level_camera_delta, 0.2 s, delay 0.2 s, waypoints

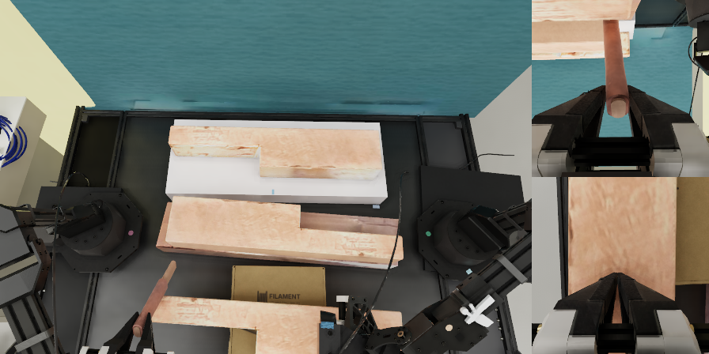R 115 756 -48, -50 87 3, 6 1 100, 0. L -226 692 -16, 4 51 86, -100 -2 6, 17. Camera 915, 0 94 35, 100 0 0

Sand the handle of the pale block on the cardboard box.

R506514502502500495500 L501495498499499498483
